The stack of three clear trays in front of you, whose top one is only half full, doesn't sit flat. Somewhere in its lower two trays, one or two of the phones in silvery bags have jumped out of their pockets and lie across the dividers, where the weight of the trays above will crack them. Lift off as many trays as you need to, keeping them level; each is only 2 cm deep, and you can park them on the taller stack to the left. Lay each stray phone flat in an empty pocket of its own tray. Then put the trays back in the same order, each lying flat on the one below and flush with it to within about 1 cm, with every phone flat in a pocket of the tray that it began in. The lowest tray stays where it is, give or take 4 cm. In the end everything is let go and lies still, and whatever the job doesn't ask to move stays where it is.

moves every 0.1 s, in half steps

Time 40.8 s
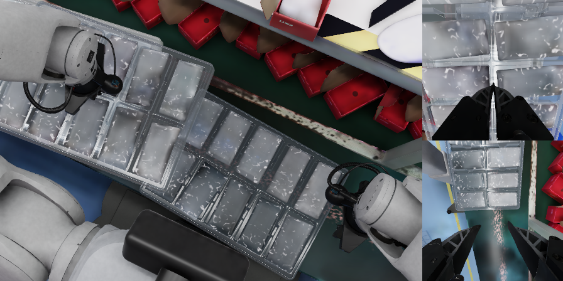C580 R568734254500600500550500586060e593615200 L443741317499600500464500407003e409607295

L622500437499508498498
L623500432499508498498
L618502431498510499498
L618502431498510499498
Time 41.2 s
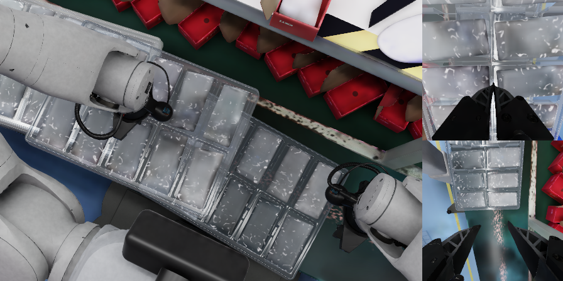C580 R568734254500600500550500586060e593615200 L464740306500600500461500408003e415612302

L618504431499510498498e582538553
L620504429499510498498e601534546
L617504427498510501498
L618502431498512501498
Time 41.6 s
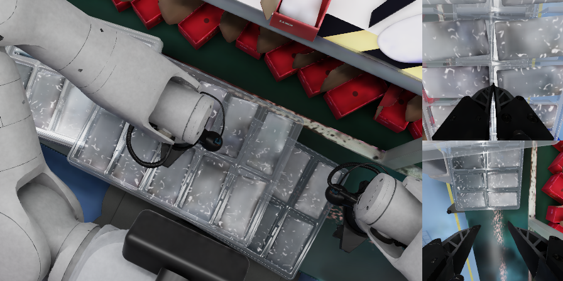C580 R568734254500600500550500586060e593615200 L490740291499600500456500410003e438618311

L621502433499510498498
L621502433499510498498e642500483
L610520438500510500498e645500468
L600536449502510499498
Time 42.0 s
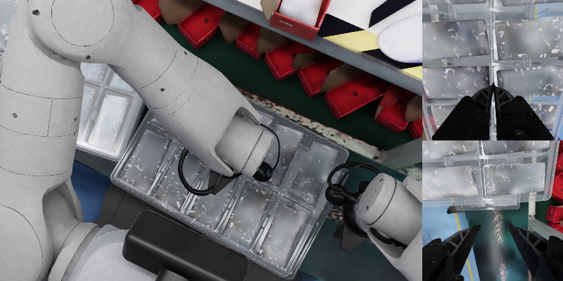C580 R568734254500600500550500586060e593615200 L510742280500600499452499412003e461620309

L567566466
L540586473e588550474
L511596489e576546474
L501592498
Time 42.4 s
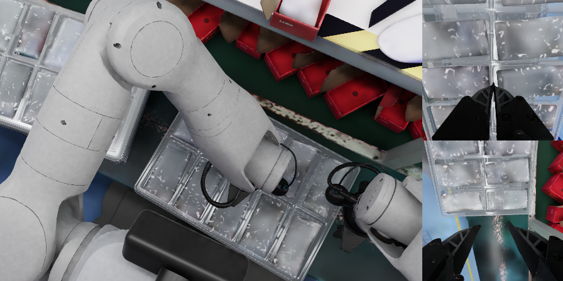C580 R568734254500600500550500586060e593615200 L520759275501600499450500413003e479631305

L498574501
L499556496
L501534498e530512482
L502520501e529498478
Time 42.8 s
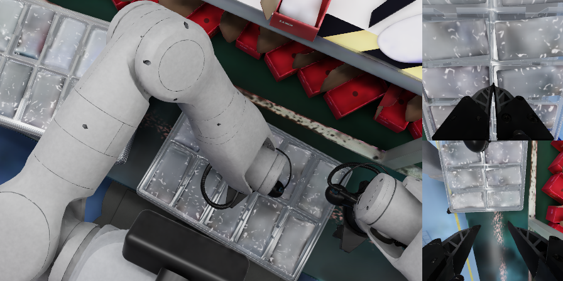C580 R568734254500600500550500586060e593615200 L520769274500600499451499413003e484638304

L501506504
L504500507
L503498505
L505498505
L505498503
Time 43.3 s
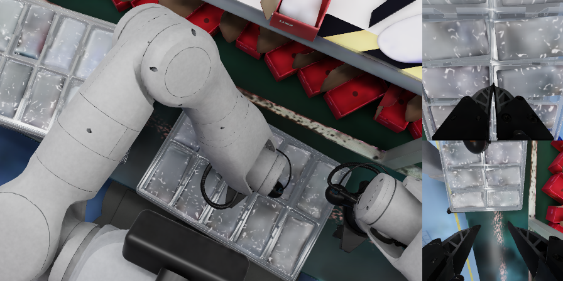C580 R568734254500600500550500586060e593615200 L519770274500600499450499413003e486637302

L503498503
hold
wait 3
L502506501
L505512503
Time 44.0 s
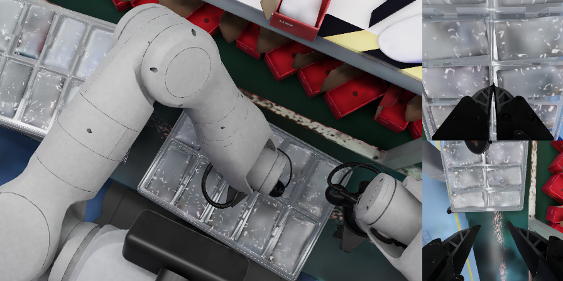C580 R568734254500600500550500586060e593615200 L520770275500600500450500413003e486637302

L502516501
L498514499e515504488
L497510497e513500488
L498504499
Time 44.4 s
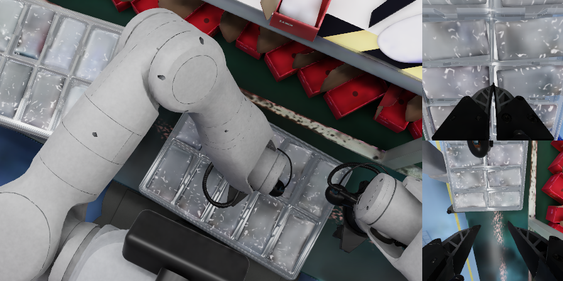C580 R568734254500600500550500586060e593615200 L520772275501600500450500413003e488638300

hold
hold
L498502499501500502514
L498502499501500502513
L498500499500500500510
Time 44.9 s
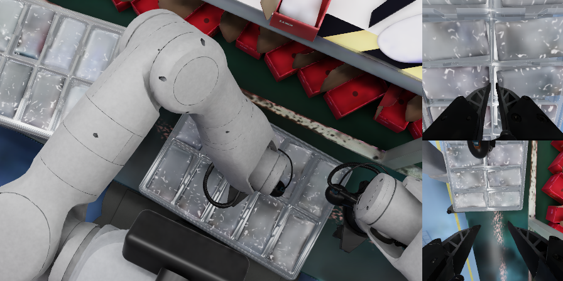C580 R568734254500600500551500586060e593615200 L521772275500600500450500413014e488638300

hold
hold
hold
L501478502
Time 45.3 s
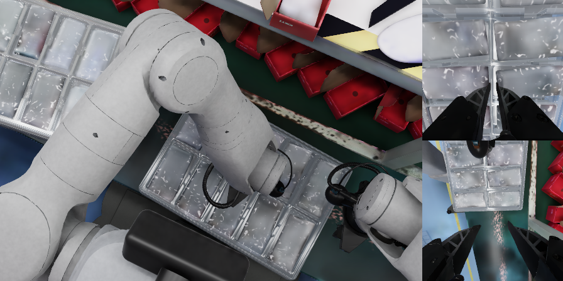C580 R568734254500600500551500586060e593615200 L520772275500600500450500413014e488637300

L500456500
L502426501
L503408503
L498398509
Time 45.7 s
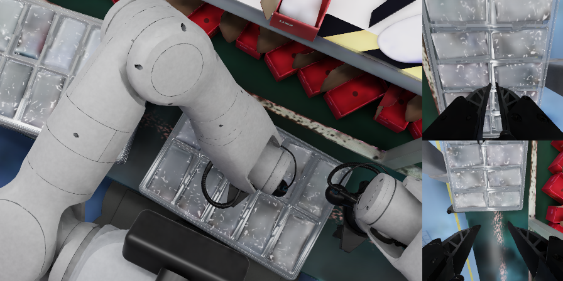C580 R568734254500600500551500586060e593615200 L519758275499600499450499413014e482626300

L491396513
L460408529
L433420543501496498500e397432517
L399452558502494499500e381454527
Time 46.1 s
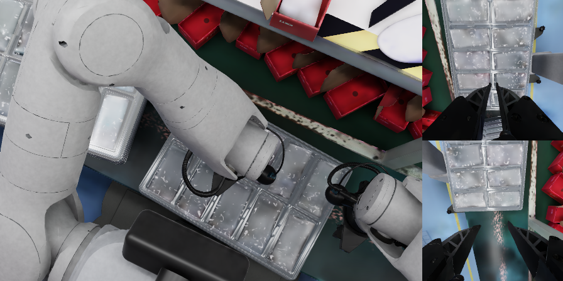C580 R568734254500600500551500586060e593615200 L509741281500600500451500413014e467611301

L384478564500492500500
L372492565500490500500
L373494567500490500500
L372496565500492500500
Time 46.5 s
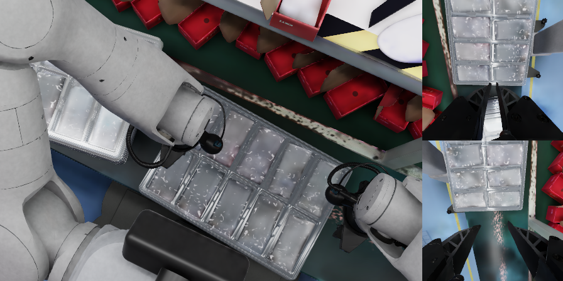C580 R568734254500600500551500586060e593615200 L488740292500600500454500411014e447606304

L373498567500492500500e372490486
L372498565500490500500e376492477
L376498564499488498500
L375496566500490500500
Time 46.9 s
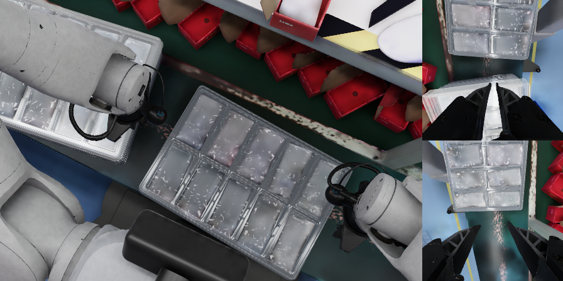C580 R568734254500600500551500586060e593615200 L462740305500600499457499410014e425604300

L372496571502490499500
L370496572502490499500e432496462
L370496570502490501500e437504467
L374498571502490499500
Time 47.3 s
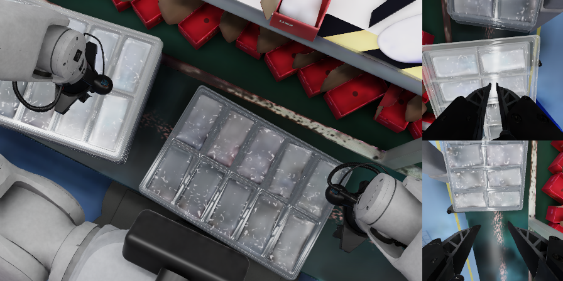C580 R568734254500600500551500586060e593615200 L433740320500600499462500407014e411603292

L371498569502492499500
L369498568502492501500
L372500565501492502500
L387504559501492502500e461534502
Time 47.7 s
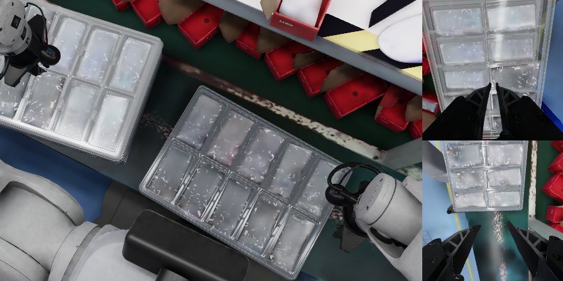C580 R568734254500600500551500586060e593615200 L409739333500600500466500406014e405606291

L397510550501494502500e462538504
L430514533
L447516525500496500500
L472516510
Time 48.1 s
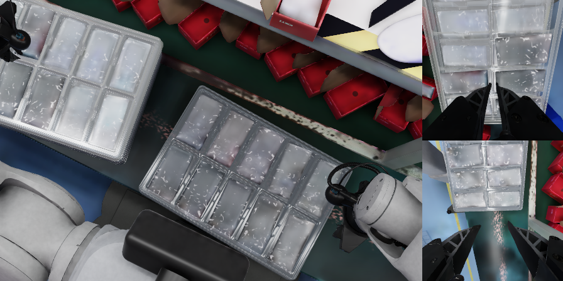C580 R568734254500600500551500586060e593615200 L395741340500600501469501405014e400612292

L485514504
L498508501
hold
hold
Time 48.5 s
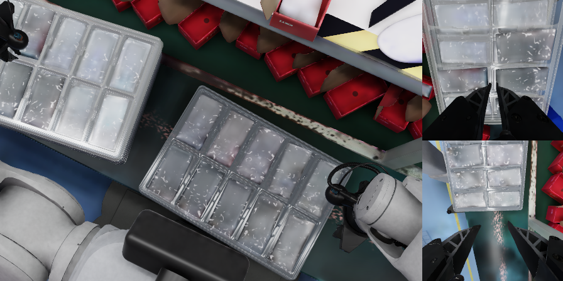C580 R568734254500600500551500586060e593615200 L394743340500600500469500405014e399614293

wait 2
L499516498
L499534498496502501500
L499542498
L499540496
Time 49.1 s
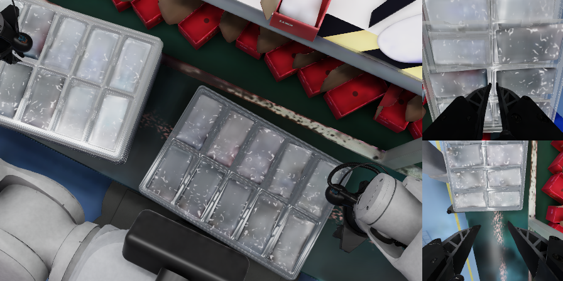C580 R568734254500600500551500586060e593615200 L394748341500600499468499405014e399618295

L499528496
L499520498
L500510500500500500485
L500504500500498500485
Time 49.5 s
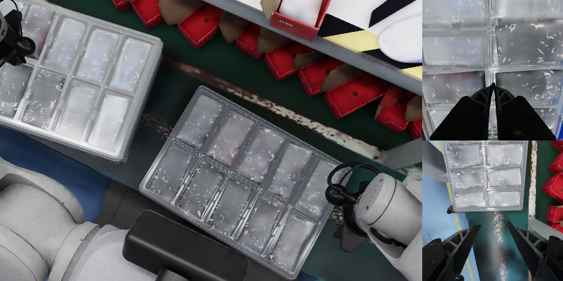C580 R568734254500600500551500586060e593615200 L394752340500600498468498405004e398621296

L500500500500500500496
hold
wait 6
L500490500502500499498
L501478502
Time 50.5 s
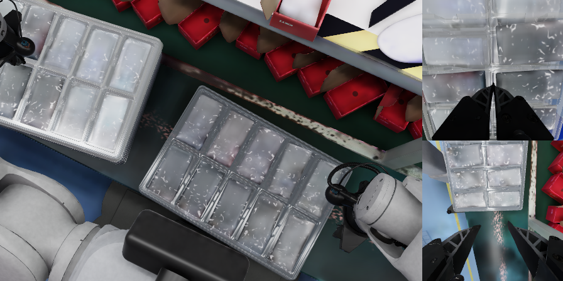C580 R568734254500600500551500586060e593615200 L394752340500600499468499405003e398621296

L515470496
L533464493504500501498
L571476471504504499498
L598484457502506499498
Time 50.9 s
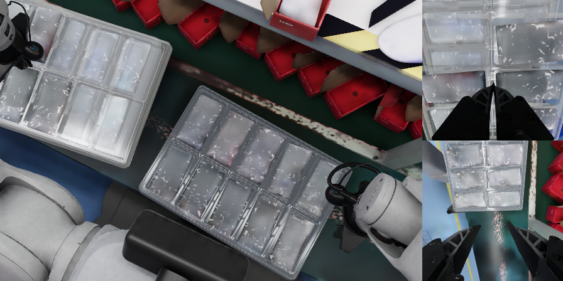C580 R568734254500600500551500586060e593615200 L403747335499600500468499405003e401614294

L620492445499506498498
L622492447501508498498
L624494444501508498498e506492498
L623496442500508500498e503504505
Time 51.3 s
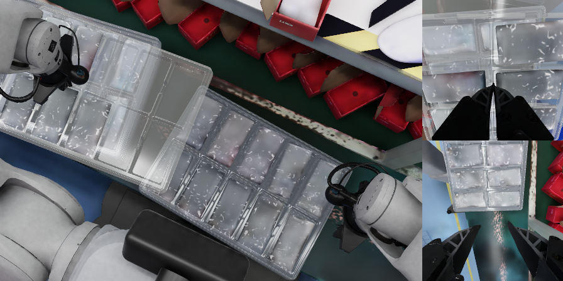C580 R568734254500600500551500586060e593615200 L426746324499600500464500407003e404611294

L627498441499508496498
L626500438499508496498
L621500435498506499498
L621500435498508499498
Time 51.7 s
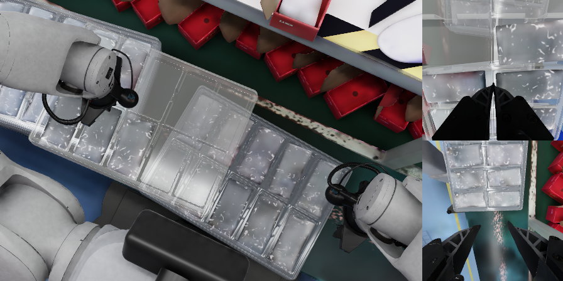C580 R568734254500600500551500586060e593615200 L450746313499600501460501408003e408614299

L619502435498510499498
L619502433498510499498e554546554
L618502431498508499498e571548556
L622504428498508499498
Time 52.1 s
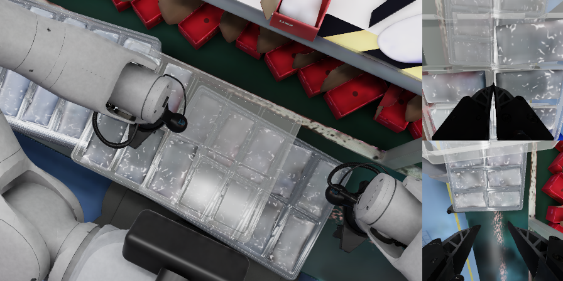C580 R568734254500600500551500586060e593615200 L474746301500600501457501410003e420622309

L618504429498510501498
L618504431498510501498
L612518437498508501498e638524519
L606534441498508499498e644522505
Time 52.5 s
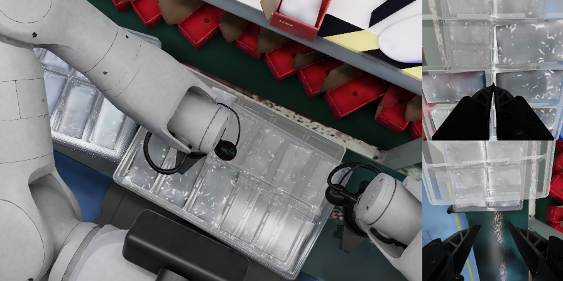C580 R568734254500600500551500586060e593615200 L494747290500600500454500411003e440628315

L570560461500508500498
L542578472500506500498
L512572482e570536492
L503556489e560514486
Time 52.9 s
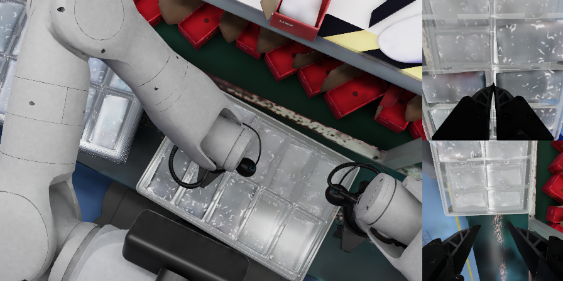C580 R568734254500600500551500586060e593615200 L505761284501600499451500413003e460636315

L498532501
L501520504
L499508498e524490489
Le520486490
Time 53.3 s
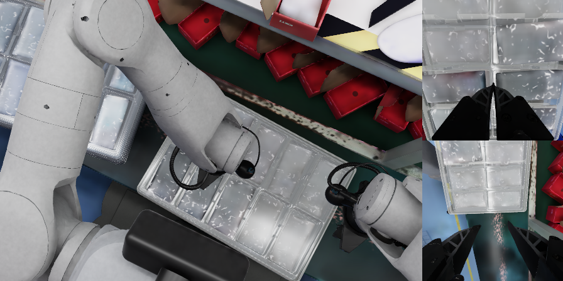C580 R568734254500600500551500586060e593615200 L505765284501600500451500413003e465637314

L499498504
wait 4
L501504502
L499510502
L498514501e526494489
